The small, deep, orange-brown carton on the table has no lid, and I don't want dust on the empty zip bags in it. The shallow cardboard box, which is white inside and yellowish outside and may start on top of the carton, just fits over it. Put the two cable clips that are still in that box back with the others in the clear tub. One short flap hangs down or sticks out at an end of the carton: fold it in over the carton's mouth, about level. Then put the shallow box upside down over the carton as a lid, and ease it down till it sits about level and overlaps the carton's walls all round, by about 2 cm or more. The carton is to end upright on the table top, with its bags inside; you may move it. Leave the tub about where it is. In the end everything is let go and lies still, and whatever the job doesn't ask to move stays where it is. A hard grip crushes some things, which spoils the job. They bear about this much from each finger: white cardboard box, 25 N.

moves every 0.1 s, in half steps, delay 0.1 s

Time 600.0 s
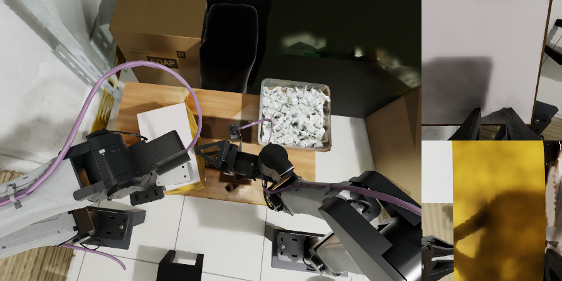C576 R489645276406513531513599500090 L467636255498600506522506403020

R500510500 L508506500
R503528495490502494500 L513502503
R505542493486500491500 L513500503
R504544491483500489500 L513500501
R504548491483500487500 L511500502
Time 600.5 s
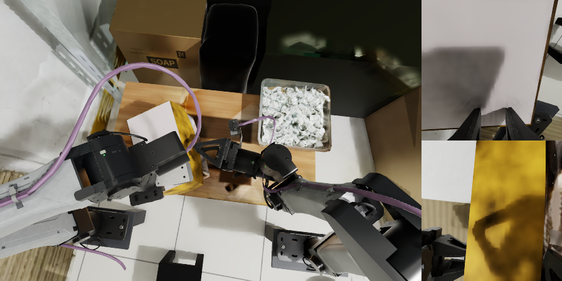C576 R488640278405506531508599508090 L467637255498600506522506403020

R506552490481500488500 L511500502
R506552490481500488500 L511500502
R504552491481500488500 L511488502
R506554490480500486500 L511476502
R510560492479500486500 L515470503
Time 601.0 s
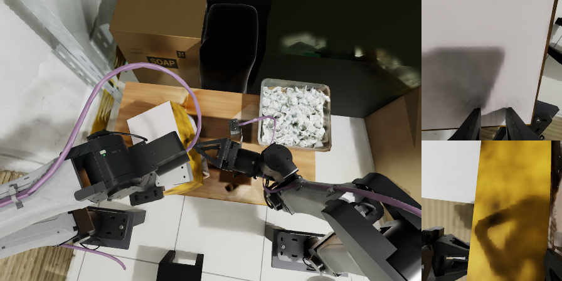C576 R488639278405505531508599508090 L467637255498600506522506403020

R515564493479500486500 L519464504
R517570494479500486500 L522470505
R521578493479500486500 L524474505
R520586489476498485500 L523478503
R519590485476498483500 L525478503
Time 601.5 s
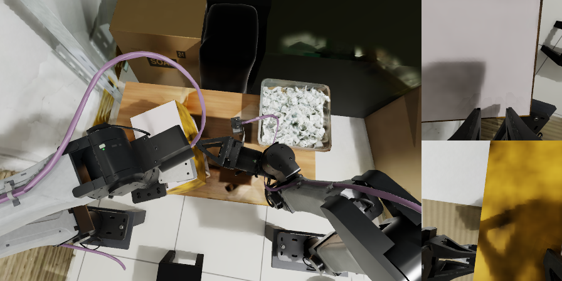C576 R490639280406503533507599510090 L470632257499600506522506403020

R519588484474498483500 L525476503
R518588482474498483500 L525478503
R516588480474498483500 L521480502
R516588480474496483500 L514486499
R518590478474496483500 L510488498
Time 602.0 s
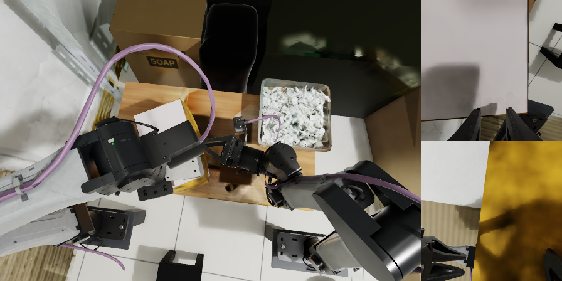C576 R491641281406502533506599511090 L473630257499600506522506403020

R520592479474496483500 L508490498
R520592477474496483500 L510490498
R515584476474496483500 L510490498
R513576475474496483500 L510490498
R511572477474498483500 L510490500
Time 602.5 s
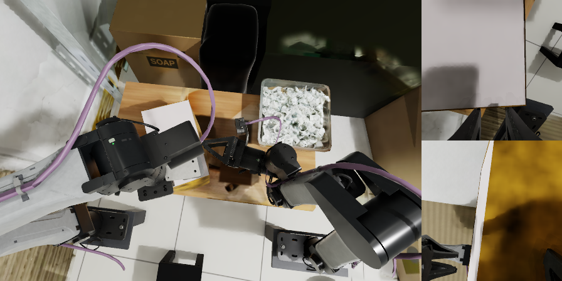C576 R493644281406503533507599511090 L473630257499600506522506403020

R511574477474498483500 L510490500
R511574477474498483500 L510490500
R511574477474498483500 L510490500
R511574477474498483500 L510490500
R511574477474498483500 L508492498
R510566481474498485500 L503496497
R506550488479498488500
